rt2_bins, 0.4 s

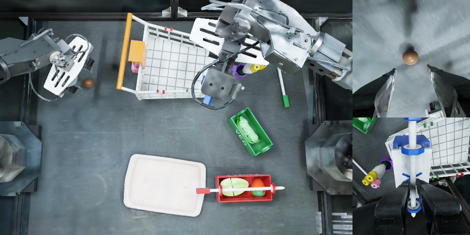R 215 -106 254, 2 1 -100, 34 94 2, 6. L 217 250 64, 0 0 -100, 86 -50 0, 44. Camera 0 1 862, 14 -1 -99, 0 -100 1

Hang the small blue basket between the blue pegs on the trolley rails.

0 139 122 111 127 129 154 255 128 128 128 128 128 128 70
